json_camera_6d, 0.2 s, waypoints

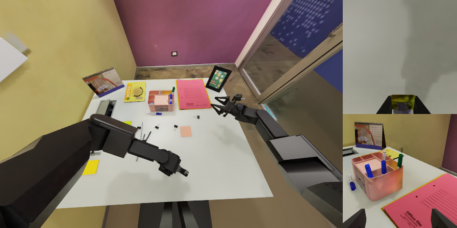R 260 -74 573, -82 -46 35, 57 -71 41, 60. L -28 282 558, -19 42 89, -48 75 -46, 19. Base. Camera 661, 0 -50 -87
{"right": {"position": [0.260, -0.074, 0.573], "rotation": [-0.062, -0.532, -0.844, 0.573, -0.712, 0.406], "gripper": 0.060}, "left": {"position": [-0.028, 0.282, 0.558], "rotation": [0.859, 0.508, -0.060, -0.476, 0.751, -0.457], "gripper": 0.019}, "base": [0.000, 0.000, 0.000]}

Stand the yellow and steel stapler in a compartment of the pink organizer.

{"right": {"position": [0.259, -0.073, 0.573], "rotation": [-0.062, -0.532, -0.844, 0.573, -0.712, 0.406], "gripper": 0.060}, "left": {"position": [-0.034, 0.233, 0.535], "rotation": [0.926, 0.370, -0.077, -0.361, 0.801, -0.477], "gripper": 0.010}, "base": [0.000, 0.000, 0.000]}
